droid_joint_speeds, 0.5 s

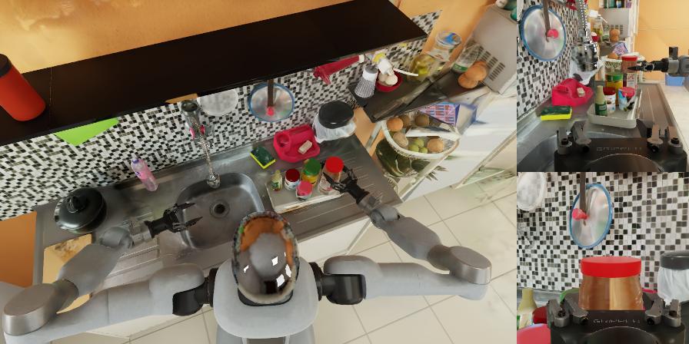R joints -48 -1 -26 105 78 35 -17, 507 -317 171, 83 56 0, 56 -83 0, 79. L joints 31 28 46 -120 -81 -32 48, 320 242 209, 46 -86 -21, -88 -47 0, 66. Camera -177 11 1243, 54 -1 -84, -5 -100 -2

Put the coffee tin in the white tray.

[0.00, 0.00, 0.00, 0.00, -0.01, 0.00, 0.02, 0.12, -0.19, 0.38, 0.05, -0.05, -0.32, 0.07, 0.30, 0.22]
